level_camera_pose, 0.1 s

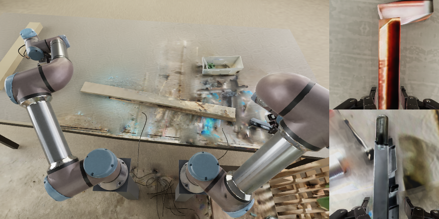R 657 962 473, 0 100 0, -40 0 -92, 63. L -759 955 895, 0 100 0, -94 0 -35, 43. Camera 976, 2 85 53, 100 -2 0
R664741368500600500460500408063 L310739474500600500406500465043

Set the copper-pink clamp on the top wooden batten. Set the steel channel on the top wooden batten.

R664741368500600500460500408020 L310739474500600500406500465002
